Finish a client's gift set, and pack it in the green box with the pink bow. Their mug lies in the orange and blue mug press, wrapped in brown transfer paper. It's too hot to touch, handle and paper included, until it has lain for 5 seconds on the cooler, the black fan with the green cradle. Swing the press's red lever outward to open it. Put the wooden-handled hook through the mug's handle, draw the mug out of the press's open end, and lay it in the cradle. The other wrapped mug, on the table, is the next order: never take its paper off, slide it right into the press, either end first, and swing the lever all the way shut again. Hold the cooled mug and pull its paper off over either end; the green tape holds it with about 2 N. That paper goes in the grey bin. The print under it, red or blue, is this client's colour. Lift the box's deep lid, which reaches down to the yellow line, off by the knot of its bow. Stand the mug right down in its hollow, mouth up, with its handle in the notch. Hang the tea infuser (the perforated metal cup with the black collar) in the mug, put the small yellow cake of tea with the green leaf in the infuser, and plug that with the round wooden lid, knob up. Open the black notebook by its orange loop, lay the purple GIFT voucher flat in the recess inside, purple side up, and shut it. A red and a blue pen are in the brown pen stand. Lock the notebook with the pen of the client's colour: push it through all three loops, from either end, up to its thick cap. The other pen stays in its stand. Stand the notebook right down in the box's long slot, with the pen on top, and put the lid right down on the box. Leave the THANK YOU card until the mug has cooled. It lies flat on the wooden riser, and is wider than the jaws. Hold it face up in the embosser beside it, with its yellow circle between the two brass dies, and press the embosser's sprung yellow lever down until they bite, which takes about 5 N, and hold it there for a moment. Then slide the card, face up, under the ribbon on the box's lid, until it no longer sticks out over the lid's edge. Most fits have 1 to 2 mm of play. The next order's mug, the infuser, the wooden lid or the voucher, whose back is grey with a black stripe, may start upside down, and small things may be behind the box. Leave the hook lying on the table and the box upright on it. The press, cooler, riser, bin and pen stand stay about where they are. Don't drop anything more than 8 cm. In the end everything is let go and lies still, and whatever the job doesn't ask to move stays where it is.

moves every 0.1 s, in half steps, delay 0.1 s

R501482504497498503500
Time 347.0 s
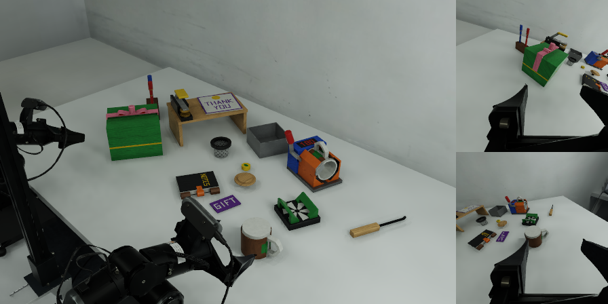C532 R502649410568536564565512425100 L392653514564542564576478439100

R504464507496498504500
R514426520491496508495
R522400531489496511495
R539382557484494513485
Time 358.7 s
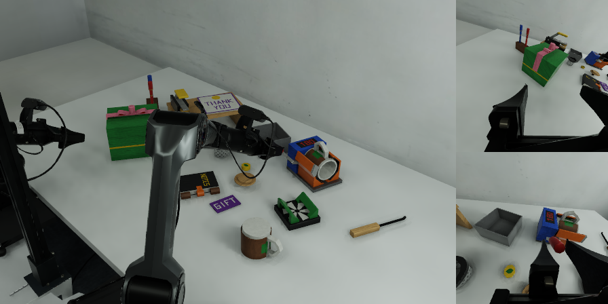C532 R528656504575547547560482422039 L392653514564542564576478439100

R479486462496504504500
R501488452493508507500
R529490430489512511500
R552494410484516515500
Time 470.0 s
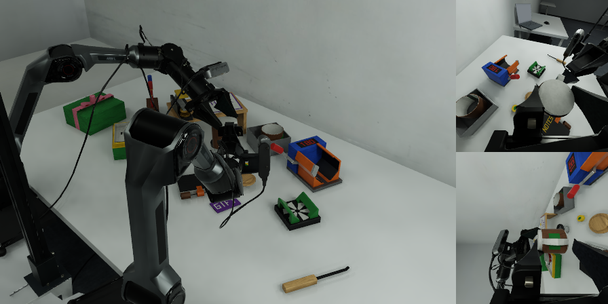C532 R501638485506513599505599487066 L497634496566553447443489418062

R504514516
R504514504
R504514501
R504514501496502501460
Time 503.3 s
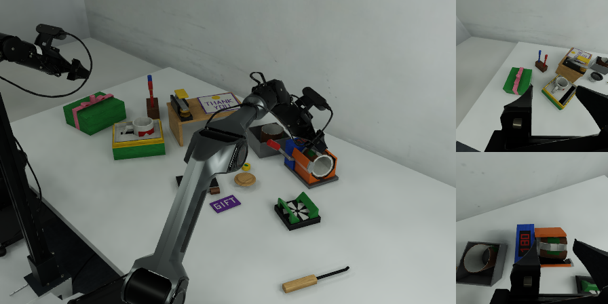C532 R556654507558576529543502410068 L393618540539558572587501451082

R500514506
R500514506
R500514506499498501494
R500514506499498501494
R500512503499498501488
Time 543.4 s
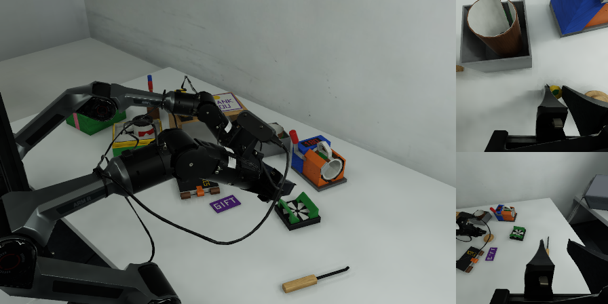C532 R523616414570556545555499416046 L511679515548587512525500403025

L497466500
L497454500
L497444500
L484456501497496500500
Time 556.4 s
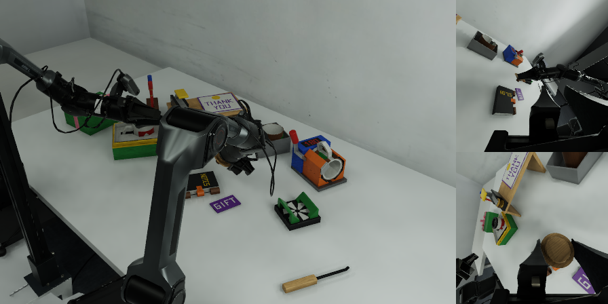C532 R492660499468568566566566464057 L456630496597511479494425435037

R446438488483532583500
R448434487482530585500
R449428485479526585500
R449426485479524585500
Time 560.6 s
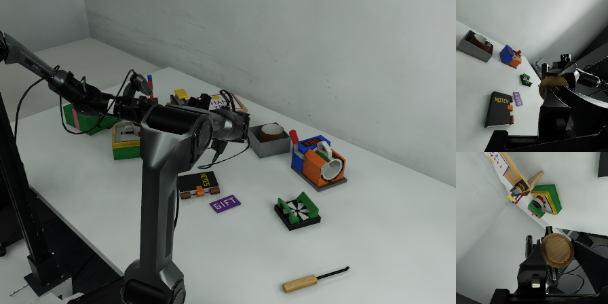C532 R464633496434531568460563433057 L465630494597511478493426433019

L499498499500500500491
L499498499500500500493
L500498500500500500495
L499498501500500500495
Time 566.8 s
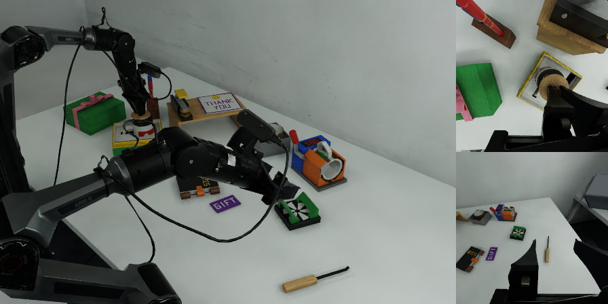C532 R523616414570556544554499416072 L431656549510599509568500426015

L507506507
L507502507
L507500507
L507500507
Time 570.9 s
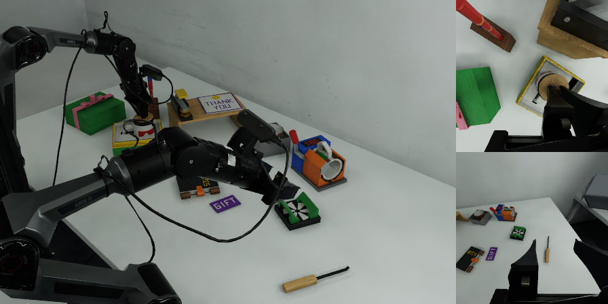C532 R523616414570556544554499416072 L432658551513598512568500427015

L494508494
L492508494
L490506493
L492506494
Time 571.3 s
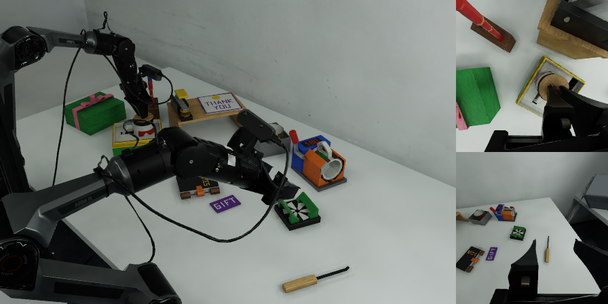C532 R523616414570556544554499416072 L432658551513598512568500427015

L492506494496500504500
L497500497
L497500497
L497500497
L497500497
L497500497
hold
R501504516496494504500 L499498499499500501516
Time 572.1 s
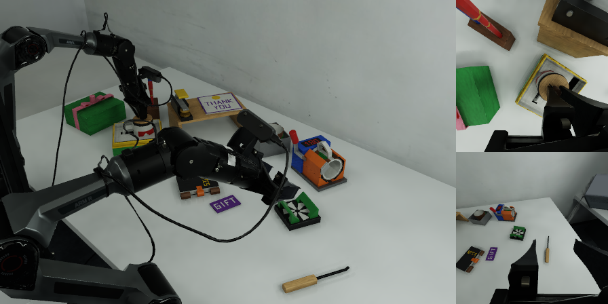C532 R523616414570556544554499416072 L432659550513599511568500427015

R502508531493488507500 L499498499499500501516
R502516562486474511500 L500496500500500500510
R500522586479464512500
R490536613472454517495 L499480501
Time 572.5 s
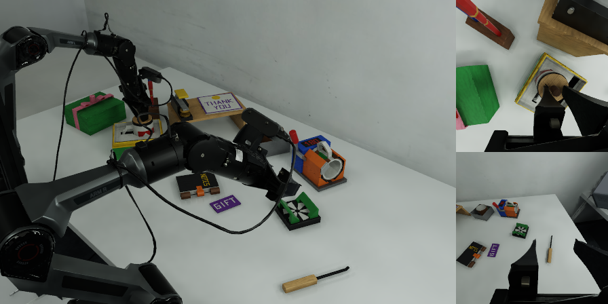C532 R524619420563562546561497421072 L432660550512599510568499427029

R480546628469448519495 L496462499
R467554633467444518490 L492436497504498496500
R457560631466444517490 L490414498507498493500
R443568625467444515490 L469392502520494483505
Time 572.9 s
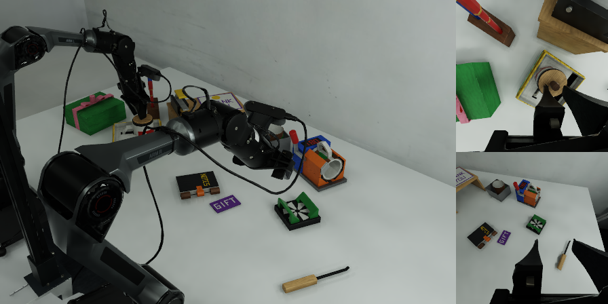C532 R521629442541577548582492444063 L430656549510599509568499427030

R435568619469446514490 L448382504530488473505
R424572611469446514490 L419378500543482464509
R417576604470448512490 L404380499553476457507
R408580592470448512490 L394386489561474454510
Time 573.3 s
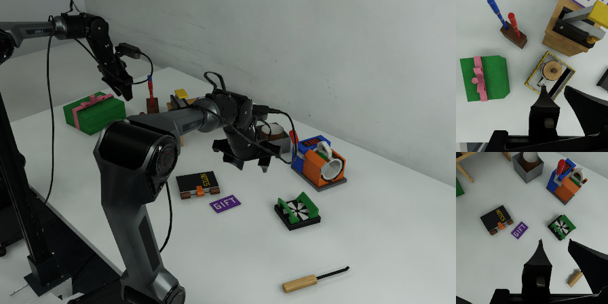C532 R511643462520589541596491473048 L420639548522595523573500432039

R403582584472450511490 L390392479566472453507
R397584572473450510490 L397410472564476457506
R396584565472452508490 L407422471561478463500
R403576550476458507493 L432442477550484471500
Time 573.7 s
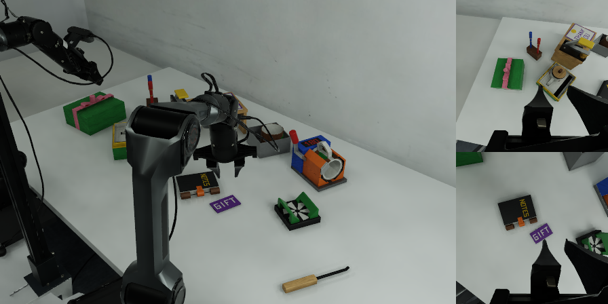C532 R495658476504596529600494503034 L401625542536576555583501444048

R412570539479464507500 L451454481540488478500
R436552523486474505500 L475466491526492486500
R456536515491482506500 L492474497517496492500
R476516510497490503500 L499478501513500493500
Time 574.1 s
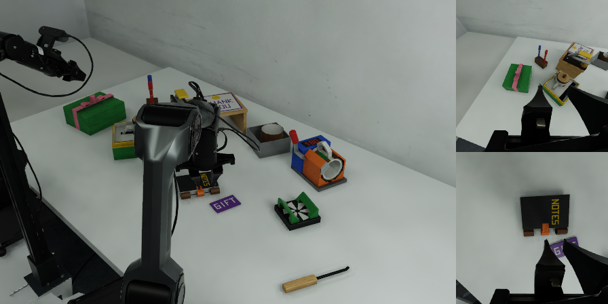C532 R482671482497598517597499522029 L393620539538562569587501451049

R487500507 L500480503511500494500
R494492506 L503480503510500496500
R496490507 L503480503510500496500
R496490507 L503482503509500497500
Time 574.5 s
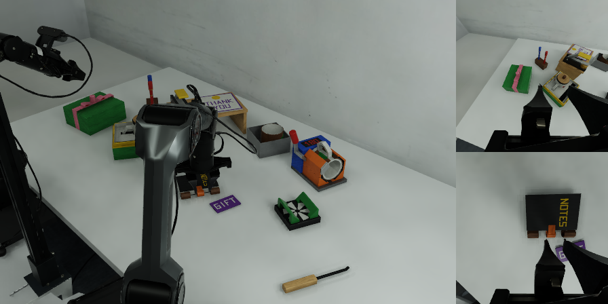C532 R480674482496599515597500525029 L393620539538560570587501451049

R496490507 L500488503506500497500
R496492504 L500494500
R497494503
R499494501
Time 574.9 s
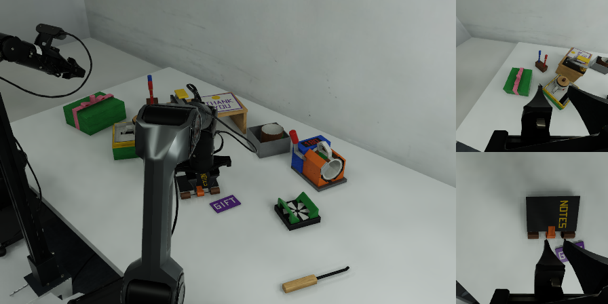C532 R480673483496599516597500525029 L393618539539557572587502451049

R499496501
hold
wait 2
R496516504
R493534510
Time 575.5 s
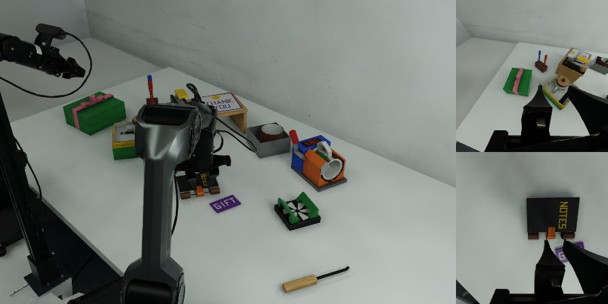C532 R480673483496599517597500525029 L393618539539557572587502451049

R494546511
R497554511
R499542504
R499528499
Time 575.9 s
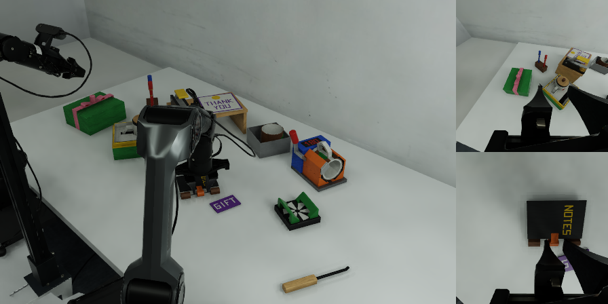C532 R479677485496598517597499526029 L393618539539557572587502451049

R499522496
R499522496
R499522496
R499522496
R500520497497500500495
R500520497497500500495
R500520497497500500495
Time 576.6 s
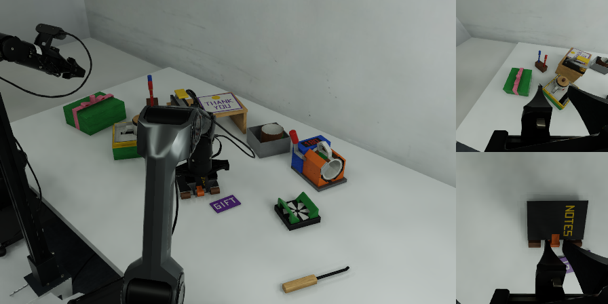C532 R479678486496598518597500526027 L393618539539557572587502451049

R503520497497500500495
R503520497497500500495
R503518497497502500495
R504518496497502500495
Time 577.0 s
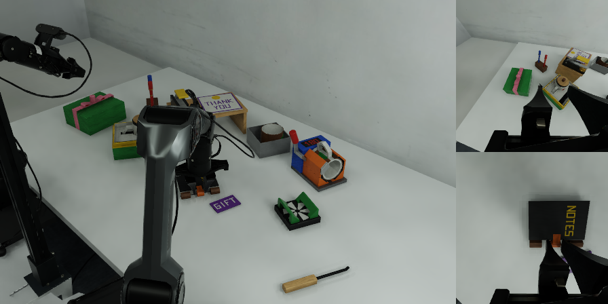C532 R478678486495598518596500526022 L393618539539557572587502451049

R504520496497502500495
R504520496497500500495
R503520494497500500495
R503520494497500500495
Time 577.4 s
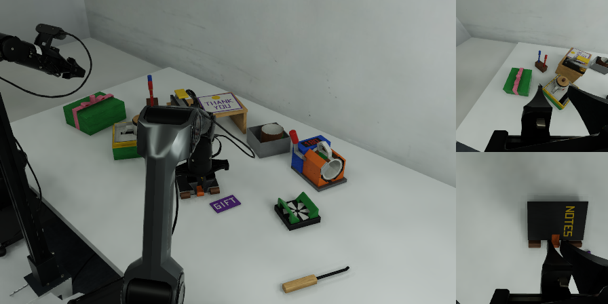C532 R479678486495598518597500526018 L393618539539557572587502451049

R503520494497502500495
R501520496497502500495
R503520494497502500509
R503520494
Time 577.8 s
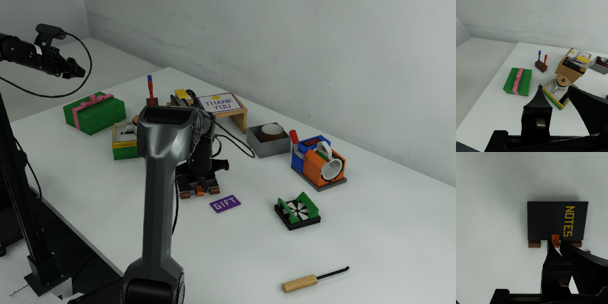C532 R479678486495598518596500526018 L393618539539557572587502451049

R503520494
R503520494
R503520494
R503520494
R503520494
R503520494
R503520494
R503520494
R503520494
R503520494
R503520494
R501502493
R501486493501500501500
R500464497503500503500
R499444501506500503500
R494428511508500503500
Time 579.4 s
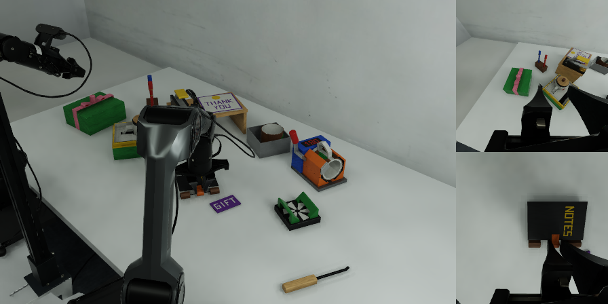C532 R478677486495598519597500526018 L393618539539557572587502451049

R493418524508500503500
R491422534510500504500
R491428537511502503500
R490442538510502502500
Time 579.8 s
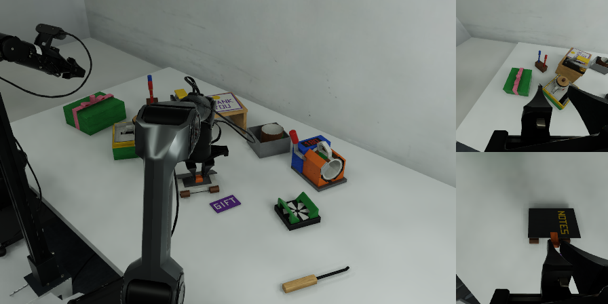C532 R478667489494597522596500527018 L393618539539557572587502451049

R488452537508502503500
R488462537507502501500
R488474534
R490482532503500503500
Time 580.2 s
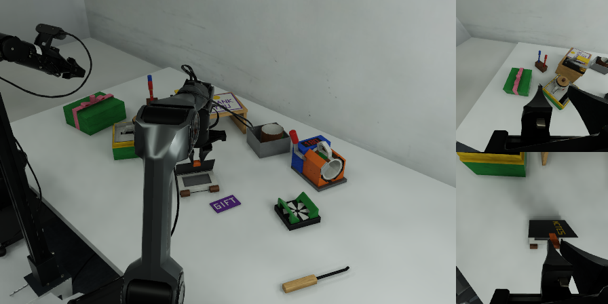C532 R476660496493596527596500526018 L393618539539557572587502451049

R490488532503500503500
R490494530
R490500530501502501500
R491506528
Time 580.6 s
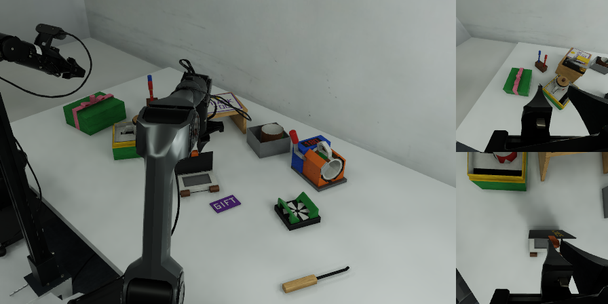C532 R474657503492595531596499526018 L393618539539557572587502451049

R491510528499500501500
R490516530499500501500
R491524525499500501500
R496522513
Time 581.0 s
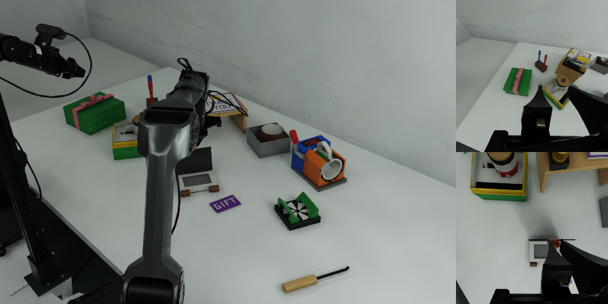C532 R472656509491593535596499526018 L393618539539557572587502451049

R499520501494502500500
R500518492492502500500
R503518489492500500500
R502518487492500500500
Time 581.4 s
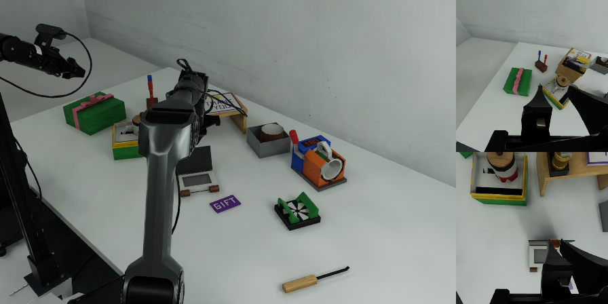C532 R472657512491593537596499526018 L393618539539557572587502451049

R502518487492500500500
R503518489492500500500
R502516490493500501500
R502514490493500501500
R502514490493500501500
R499512490494500500500
R499512490
R500512492
R500512492
R500510492
R499510493
R499510493
R499510493
R500510492
R500510492
R500508494
R500506494
R500506494
R500506494
R500506494
R499506496
R499506496
R500504494
R500506494
R500506494
R500506494497500500514
R500506494497500500510
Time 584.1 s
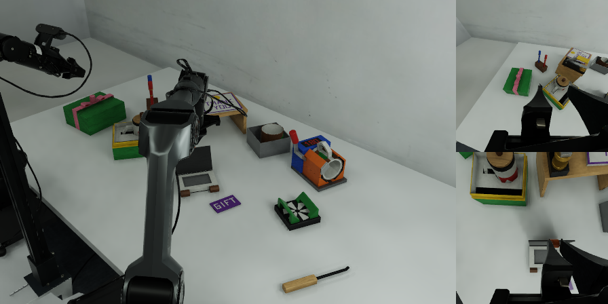C532 R472659511491593535597500526020 L393618539539557572587502451049

R501492507
R504452533520502497500
R505444537523502497500
R504450530518502499500
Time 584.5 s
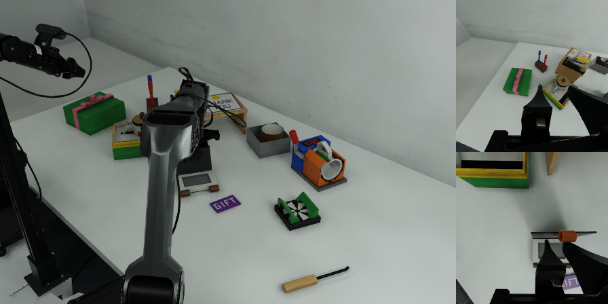C532 R471665507490596526596503526028 L393618539539557572587502451049

R504448516516500499500
R501448504510498499500
R501448496507498499500
R502448490504498499500
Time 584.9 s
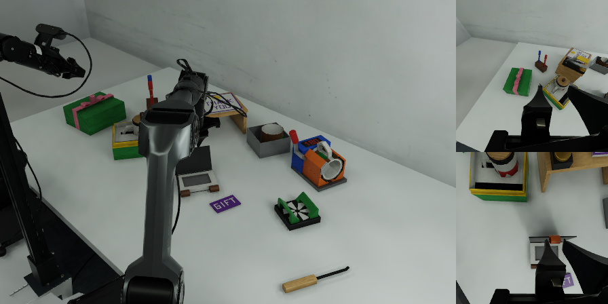C532 R472657510491594534597500526028 L393618539539557572587502451049

R510466482500496497500
R517484475496494496500
R534514464490490493518
R547540451485486493518
